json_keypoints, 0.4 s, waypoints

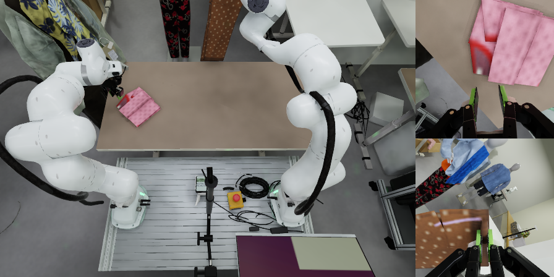R 785 -117 568, 97 12 -22, 25 -48 84, 12. L 471 479 119, 1 0 -100, -46 -89 0, 39. Camera -258 16 1129, 43 -1 -90, -1 -100 1
{"right": {"points": [668.4, -132.2, 593.7, 780.7, -109.8, 554.3, 788.6, -125.1, 580.9]}, "left": {"points": [470.3, 479.0, 238.9, 457.4, 452.3, 118.9, 484.5, 505.0, 118.9]}}

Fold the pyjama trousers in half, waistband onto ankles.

{"right": {"points": [718.6, -133.7, 563.7, 832.1, -113.0, 529.2, 837.2, -122.8, 545.9]}, "left": {"points": [469.3, 479.4, 239.0, 456.7, 452.4, 119.0, 483.8, 505.3, 119.0]}}
